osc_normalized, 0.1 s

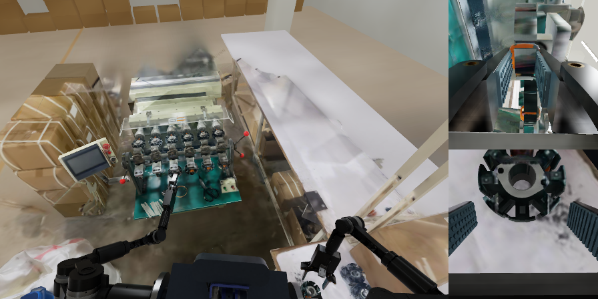R 184 -397 137, -40 15 -91, 34 94 1, 83. L 667 340 216, 100 1 0, 0 0 100, 21. Camera -83 11 1297, 68 4 -73, 7 -100 1

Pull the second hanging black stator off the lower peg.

[0.002, -0.004, 0.010, 0.000, 0.000, 0.000, -1.00, 0.005, 0.003, -0.022, 0.000, 0.000, 0.000, 1.00]
